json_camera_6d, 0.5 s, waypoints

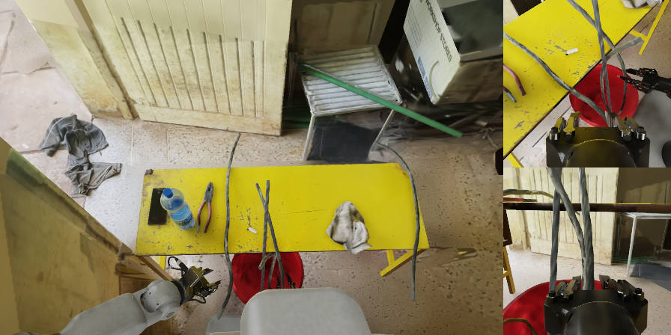R 120 422 1460, -20 -72 67, 98 -21 6, 31. L -123 372 1253, 40 6 91, 67 66 -34, 44. Camera 1912, -2 -47 -88
{"right": {"position": [0.120, 0.422, 1.460], "rotation": [-0.096, -0.663, -0.743, 0.976, -0.209, 0.061], "gripper": 0.031}, "left": {"position": [-0.123, 0.372, 1.253], "rotation": [0.622, -0.749, -0.226, 0.670, 0.659, -0.341], "gripper": 0.044}}

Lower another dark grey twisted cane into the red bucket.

{"right": {"position": [0.140, 0.443, 1.419], "rotation": [-0.098, -0.663, -0.742, 0.976, -0.211, 0.060], "gripper": 0.031}, "left": {"position": [-0.123, 0.372, 1.253], "rotation": [0.622, -0.749, -0.228, 0.670, 0.660, -0.339], "gripper": 0.044}}
